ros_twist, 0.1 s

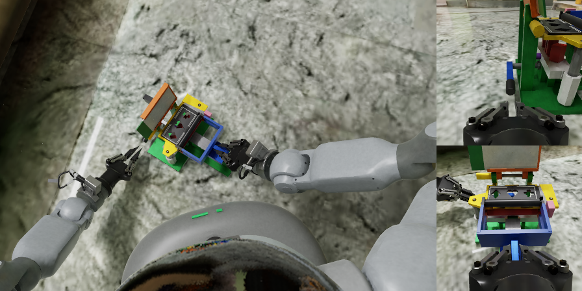R 379 -54 140, 47 51 -72, 73 -69 -1, 12. L 451 187 41, 63 -61 -48, -69 -72 0, 11. Camera 115 -5 1261, 24 -5 -97, -20 -98 0

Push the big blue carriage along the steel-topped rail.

right_twist: {linear: {x: 0.019, y: 0.028, z: -0.001}, angular: {x: -0.01, y: -0.02, z: -0.03}}
right_gripper: {position: 0.000}
left_twist: {linear: {x: 0.000, y: 0.000, z: 0.000}, angular: {x: 0.00, y: 0.00, z: 0.00}}
left_gripper: {position: 0.010}
